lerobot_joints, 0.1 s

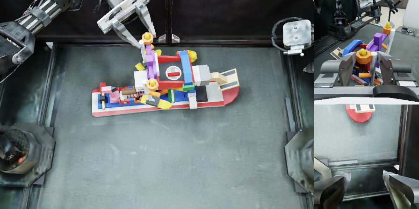R joints -58 -28 17 0 89 -57, 207 -333 286, 19 9 -98, 98 -1 19, 48. L joints 57 31 -25 -67 101 -74, 266 59 272, -69 -62 -37, -64 77 -9, 39. Camera -127 -7 849, 35 5 -94, 3 -100 -4
{"right_j1.pos": -57.7, "right_j2.pos": -28.3, "right_j3.pos": 16.6, "right_j4.pos": 0.0, "right_j5.pos": 89.0, "right_j6.pos": -56.6, "right_grip.pos": 78, "left_j1.pos": 57.2, "left_j2.pos": 30.8, "left_j3.pos": -24.9, "left_j4.pos": -66.7, "left_j5.pos": 101.0, "left_j6.pos": -74.0, "left_grip.pos": 65}

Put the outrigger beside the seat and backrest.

{"right_j1.pos": -57.7, "right_j2.pos": -28.3, "right_j3.pos": 16.6, "right_j4.pos": 0.0, "right_j5.pos": 89.0, "right_j6.pos": -56.6, "right_grip.pos": 78, "left_j1.pos": 57.9, "left_j2.pos": 32.0, "left_j3.pos": -24.0, "left_j4.pos": -69.0, "left_j5.pos": 101.7, "left_j6.pos": -74.4, "left_grip.pos": 0}
